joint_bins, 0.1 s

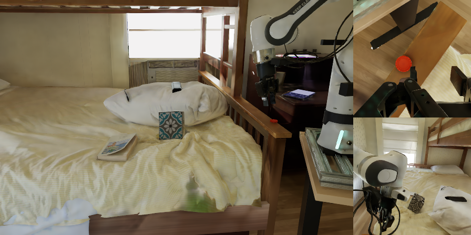R joints -12 -31 2 -166 7 123 19, 262 -28 281, -20 12 -97, 54 84 0, 49. Camera 313 1199 590, 26 -91 -31, -96 -28 1

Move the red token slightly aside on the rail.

126 131 126 128 127 129 126 145
